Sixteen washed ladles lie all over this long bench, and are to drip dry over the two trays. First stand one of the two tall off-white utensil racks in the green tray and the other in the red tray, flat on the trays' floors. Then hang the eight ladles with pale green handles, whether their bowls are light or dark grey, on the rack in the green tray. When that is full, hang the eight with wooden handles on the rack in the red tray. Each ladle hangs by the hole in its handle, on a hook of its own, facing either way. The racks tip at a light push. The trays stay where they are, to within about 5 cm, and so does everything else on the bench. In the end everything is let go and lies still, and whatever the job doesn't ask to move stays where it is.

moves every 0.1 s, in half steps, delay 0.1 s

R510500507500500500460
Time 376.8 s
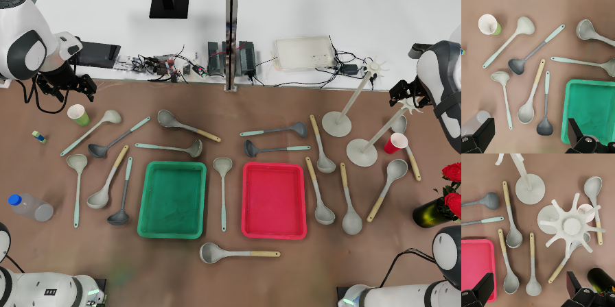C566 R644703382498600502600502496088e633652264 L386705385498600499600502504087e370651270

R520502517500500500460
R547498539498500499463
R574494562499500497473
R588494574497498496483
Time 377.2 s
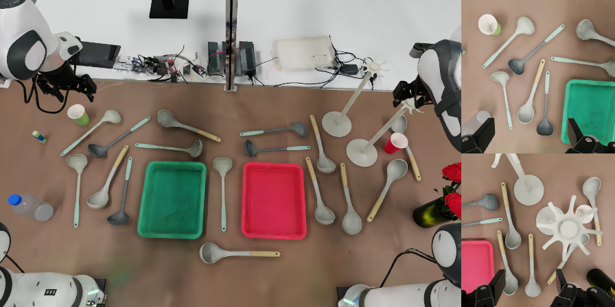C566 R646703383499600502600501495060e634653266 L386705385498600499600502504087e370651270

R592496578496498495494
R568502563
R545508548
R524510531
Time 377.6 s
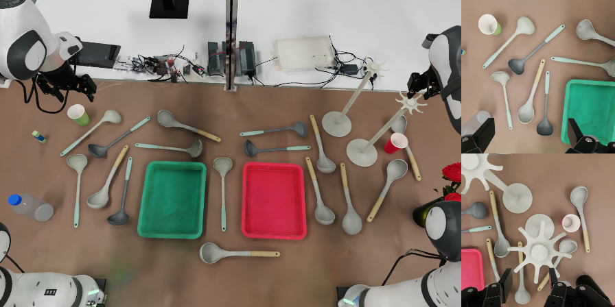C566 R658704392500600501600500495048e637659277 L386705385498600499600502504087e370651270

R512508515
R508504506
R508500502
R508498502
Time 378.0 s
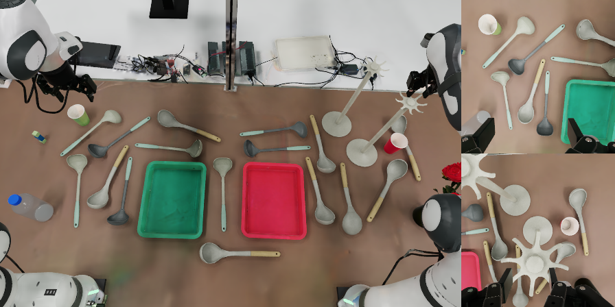C566 R659707395501600500600499495048e638661281 L386705385498600499600502504087e370651270

R508496502
R508496502
R508496502
R508496502
R508496502
R506498501
hold
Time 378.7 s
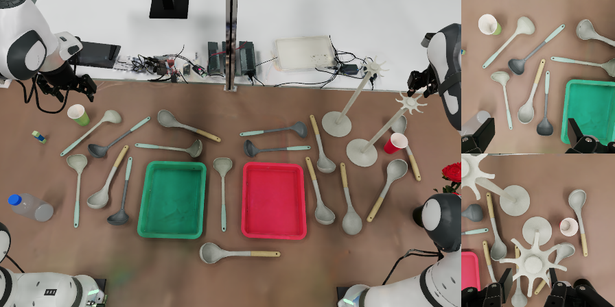C566 R660707395501600500600499496048e638661281 L386705385498600499600502504087e370651270

hold
hold
hold
hold
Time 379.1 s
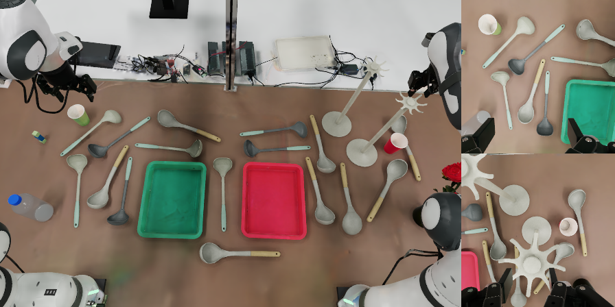C566 R660707396501600500600499496048e638662282 L386705385498600499600502504087e370651270

hold
R497518496
R497534494
R495550493
R494558494
R494552494
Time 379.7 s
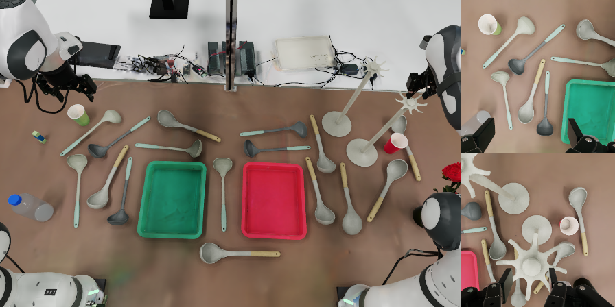C566 R660710395501600499600499496048e638662282 L386705385498600499600502504087e370651270

R493542492
R495528493
R496518491
R496510491
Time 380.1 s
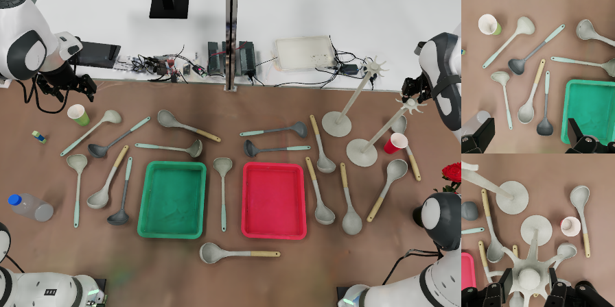C566 R661716396500600498600500496048e638662282 L386705385498600499600502504087e370651270

R494506490
R494506490
R494506490
R494506490
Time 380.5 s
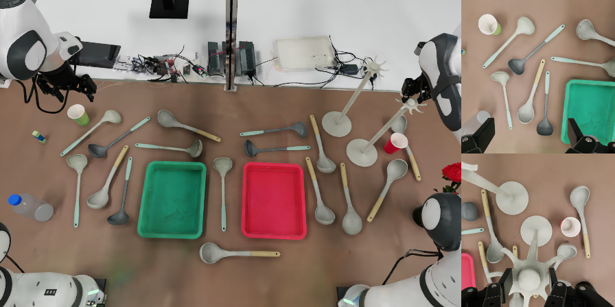C566 R661717396500600499600499496048e638661281 L386705385498600499600502504087e370651270

R493508487
R494512486
R495514488
R497514494
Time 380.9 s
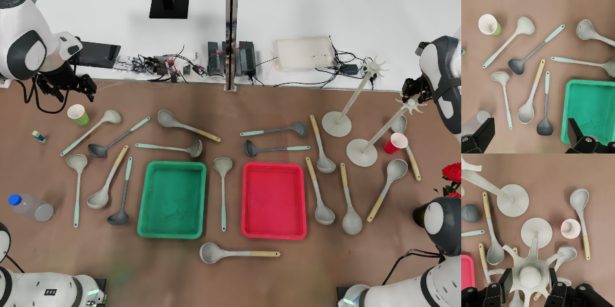C566 R660716395501600501600499496048e637660279 L386705385498600499600502504087e370651270

R500510500
R502506501
R501506503
R501506503
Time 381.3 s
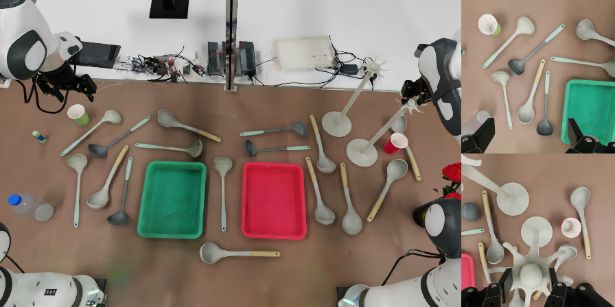C566 R660717395501600501600499496048e637659278 L386705385498600499600502504087e370651270

R501506503
R501506503
R501506503
R501506503
R501506503
R501506503
R501506503
R501506503497500501460
R501506503497500501460
R502506501497500501460
R502506501497502501464
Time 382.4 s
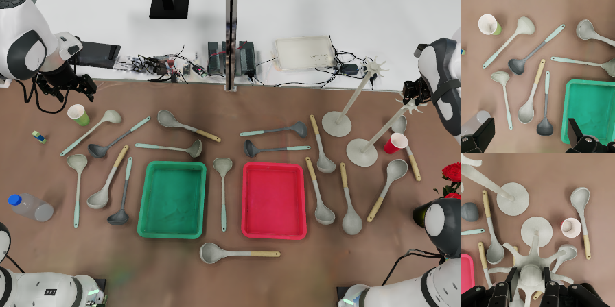C566 R660717395501600501600499497032e637659278 L386705385498600499600502504087e370651270

R503506499497502501472
R503506499497502501472
R503506499497502501472
R503506499
R503506499
R503506499
R502506501
R502506501
R502506501
R503506499
R503506499
R502474501
R500442500
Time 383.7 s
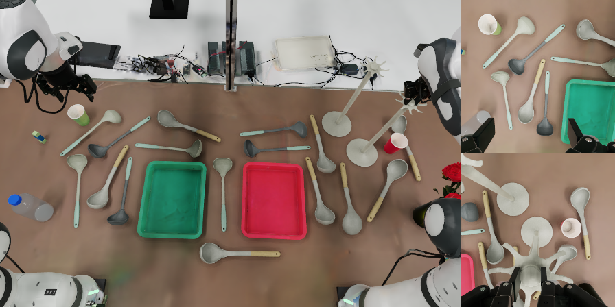C566 R660717395501600501600499497028e637659278 L386705385498600499600502504087e370651270

R496414498
R492388498500500500490
R474382493504498500490
R456386486506496501490
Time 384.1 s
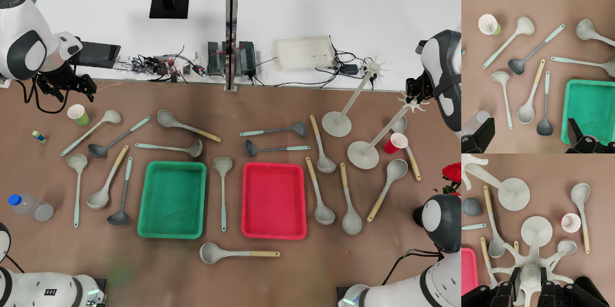C566 R659711394501600497600499497028e637661280 L386705385498600499600502504087e370651270

R426402470506496501490
R401414457506496501490
R382420440504496500490
R372424425505496498490
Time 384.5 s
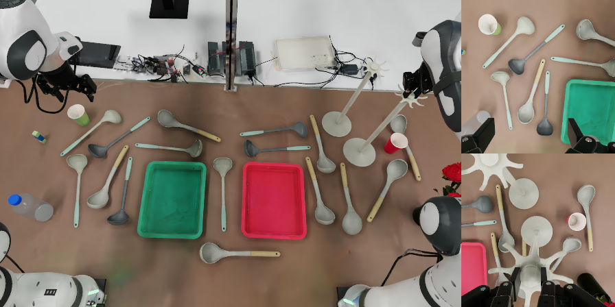C566 R649702392500600497600500500028e635660279 L386705385498600499600502504087e370651270

R370432413505496498490
R371436407504496500490
R373446406506496501490
R376454405506496501490
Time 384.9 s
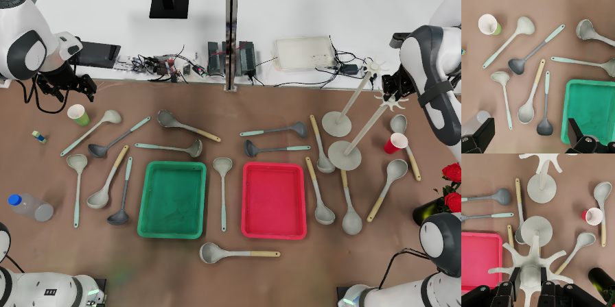C566 R628696383501600498600499504028e630655271 L386705385498600499600502504087e370651270

R379466409506496501490
R378474410507496499490
R378482415509496500490
R378486418509496500490
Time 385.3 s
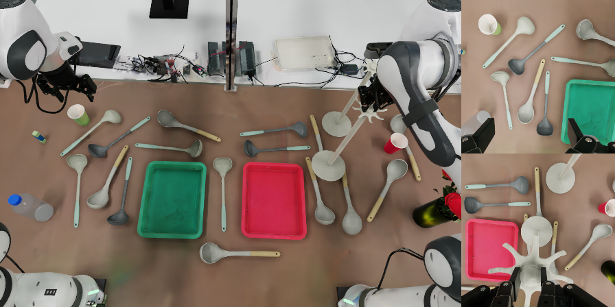C566 R608695372501600496600499508028e627652261 L386705385498600499600502504087e370651270

R380488418511494501490
R382490419511494501490
R382490419510496503490
R380490418510496503490
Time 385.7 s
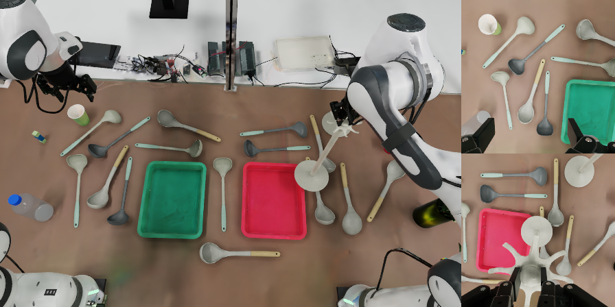C566 R588697361503600497599498513028e625650254 L386705385498600499600502504087e370651270

R378490418509496505490
R378488419509494505490
R379490420510494507490
R382490424509494509490
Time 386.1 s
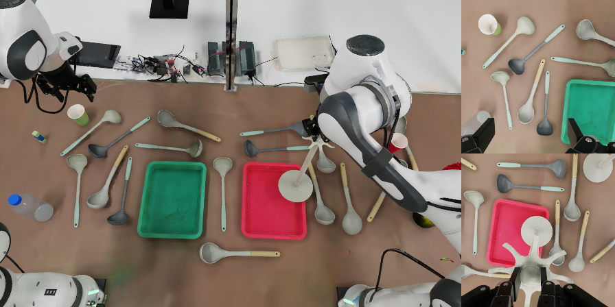C566 R570700350504600497598496518028e623649249 L386705385498600499600502504087e370651270

R400492433507496508490
R417494443506496510490
R441494457506496510490
R460494470506498510490
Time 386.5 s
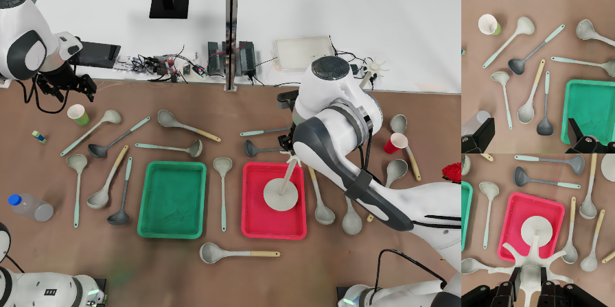C566 R555703341505600499597495523028e621649247 L386705385498600499600502504087e370651270

R475492478504500509490
R484492483504500509490
R487486486506502510490
R489482487506502510490
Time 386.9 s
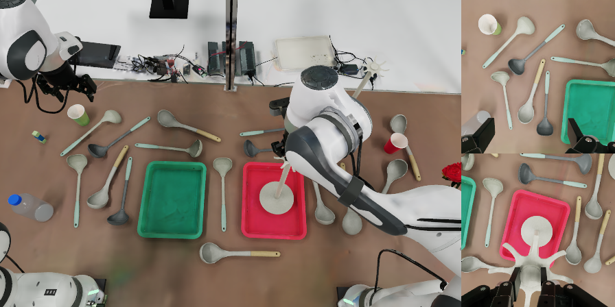C566 R551707339505600499597495525028e621649246 L386705385498600499600502504087e370651270

R490476488506502510490
R491470486506502510490
R491468486506502510490
R491466486506502510490
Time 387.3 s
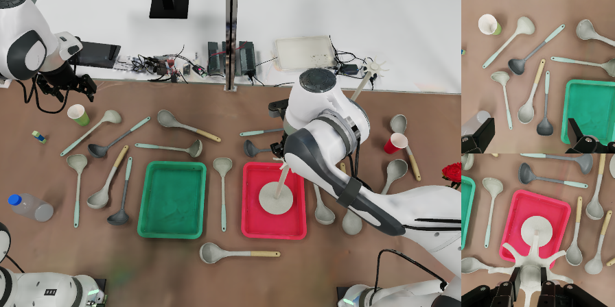C566 R551709339505600499597495526028e621649246 L386705385498600499600502504087e370651270

R491468486506502510490
R493472487504502509490
R498480492502502505490
R502492496
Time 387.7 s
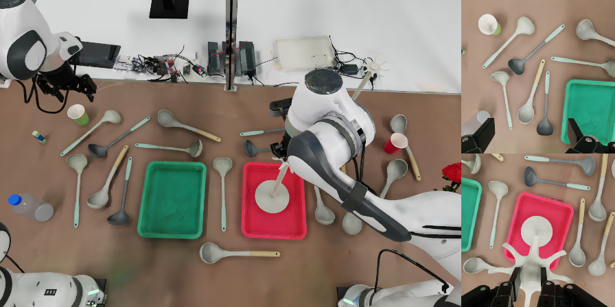C566 R550705338502600501597498525028e622649244 L386705385498600499600502504087e370651270

R503500504
R502506505
R499506506
R497504505
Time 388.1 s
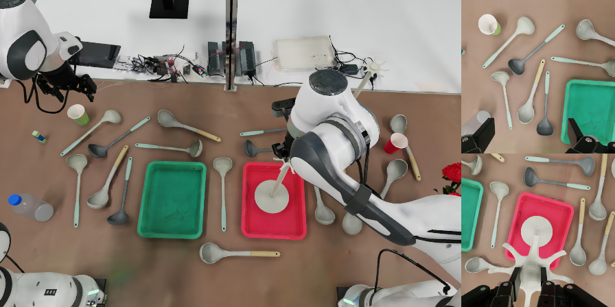C566 R551704337501600501597499525028e622649242 L386705385498600499600502504087e370651270

R495502504
R495500504
R495498504
R496496503
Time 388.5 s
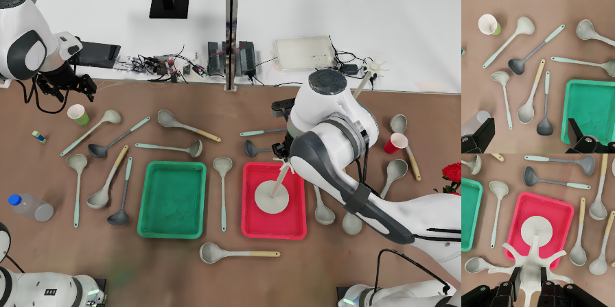C566 R550705337501600501597499524028e622649243 L386705385498600499600502504087e370651270

R496496503
R496494503
R496494503
R497496501
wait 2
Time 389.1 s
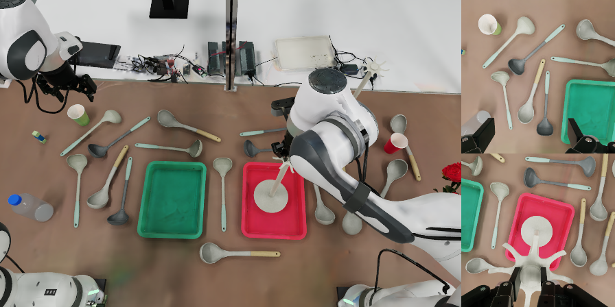C566 R550705338501600501597499524028e622649243 L386705385498600499600502504087e370651270

hold
R499514497
R497528496
R498542495
R499554493
R502554492
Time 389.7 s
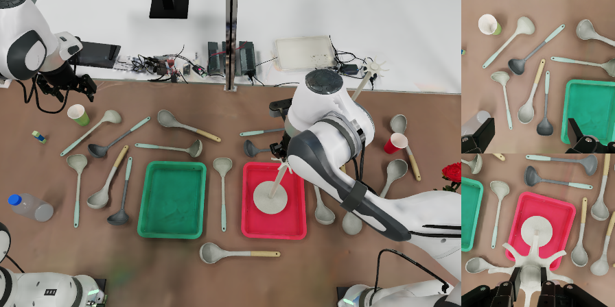C566 R549707338501600500597499525028e621649244 L386705385498600499600502504087e370651270

R505550491
R507540490
R507530490
R508522493
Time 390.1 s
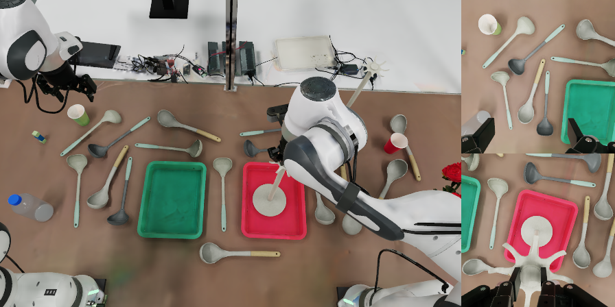C566 R549713338501600499597499525028e621649244 L386705385498600499600502504087e370651270

R509516496
R509512496
R509508496
R509508496
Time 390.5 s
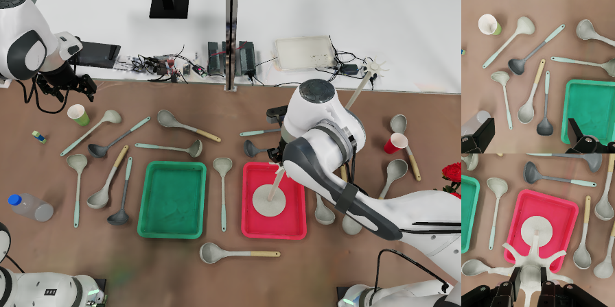C566 R549715338501600499597499525028e621649244 L386705385498600499600502504087e370651270

R509508496
R510508494
R510508494
R510506494
R510502494
R509500496
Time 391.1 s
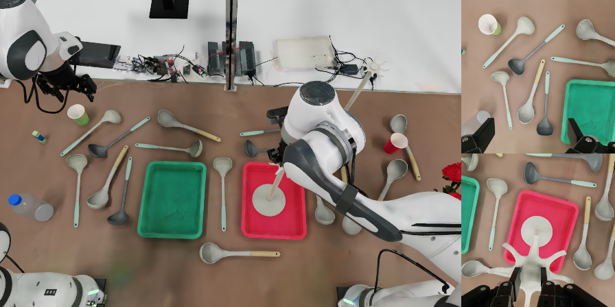C566 R549716338501600500597499525028e622649243 L386705385498600499600502504087e370651270

R506500497
R504502500
hold
hold
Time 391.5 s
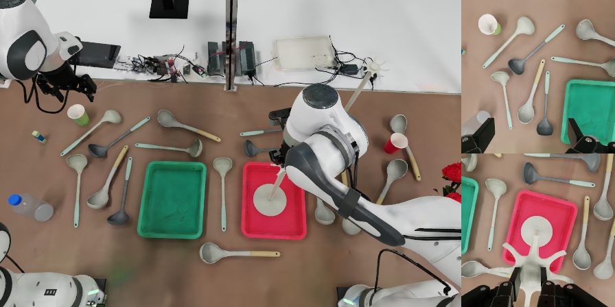C566 R550716337501600501597499524028e622648241 L386705385498600499600502504087e370651270

hold
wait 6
R498502504500498500520
R498502504500498500520
R499502502500500500520
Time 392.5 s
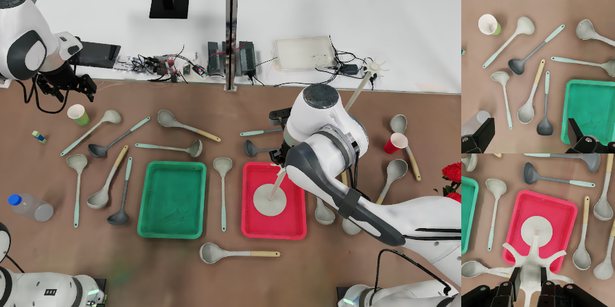C566 R550716337501600501597499524031e622648241 L386705385498600499600502504087e370651270

R499502502500500500513
hold
hold
hold
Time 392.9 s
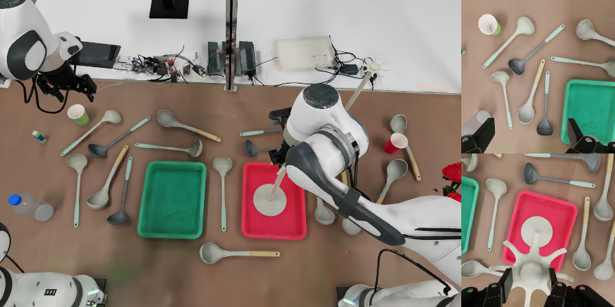C566 R550716337501600501597499525048e622648241 L386705385498600499600502504087e370651270

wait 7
R500492500
R501484498
R513468493
R527454487
R563428470
R595408453496500500500
R611400441
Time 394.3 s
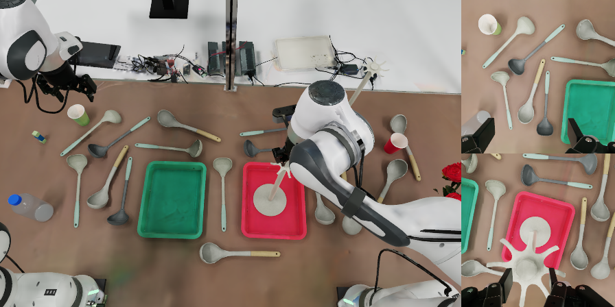C566 R554711337501600502597499525048e624648239 L386706385498600499600502504087e370651270

R613400436
R597416436
R581434441
R557458451
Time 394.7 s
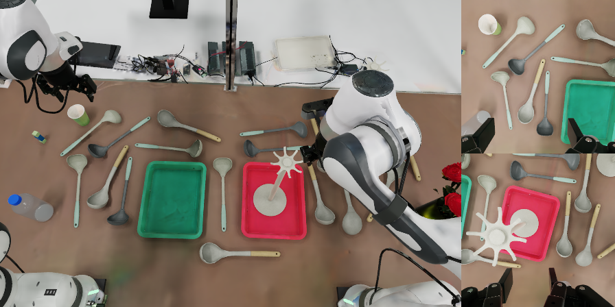C566 R569698332501600501597499524048e628648230 L386706385498600499600502504087e370651270

R538476462
R525490470
R518496475
R514500478
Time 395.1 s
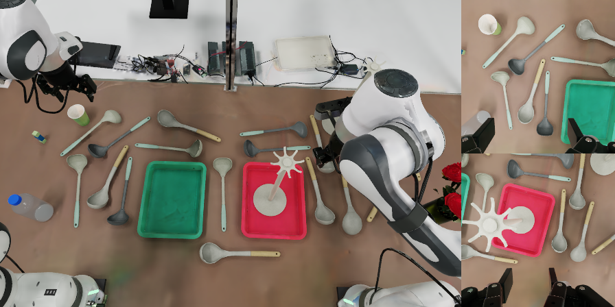C566 R574693329501600502597499525048e630649226 L386706385498600499600502504087e370651270

R512498477
R511498479
R511496479
R509496482
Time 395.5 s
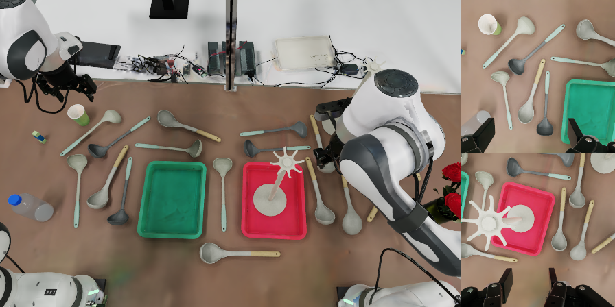C566 R574694328501600501597499525048e630649225 L386706385498600499600502504087e370651270

R507496486
R505498491
hold
hold
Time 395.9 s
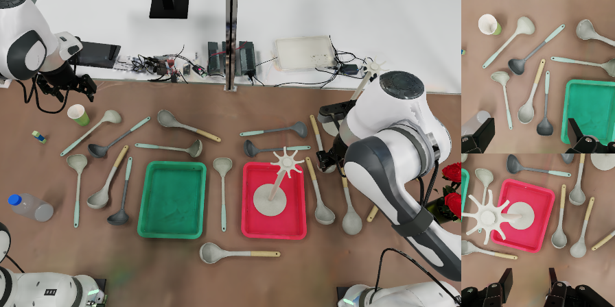C566 R576693326500600500597500525048e630649224 L386706385498600499600502504087e370651270

R498502504
R498502504
R498500504
R498500504
R497500505
R497500505
R497500505
R498500504
R498500504
R498498504
R498498504
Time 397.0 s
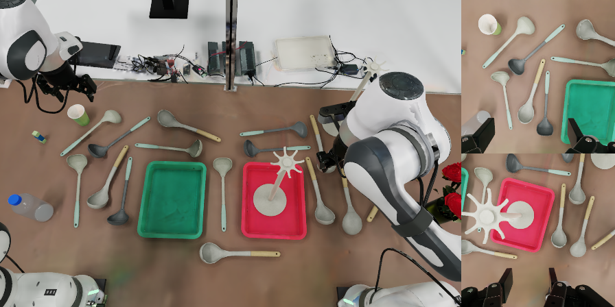C566 R576693325501600500597500525048e630649224 L386706385498600499600502504087e370651270

R498498504
R500500509502502501507
R503502515502502501507
R512512541508512502506
R523524564512520502500
R541542603523536503500
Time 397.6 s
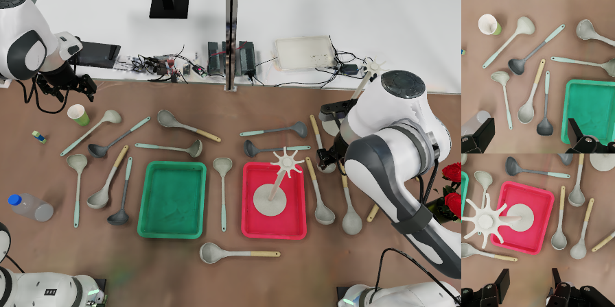C566 R576694329499600501597500523055e630649224 L386706385498600499600502504087e370651270

R555560631531550501500
R569572647536556496500
R574576650537558495500
R574576648539556491500
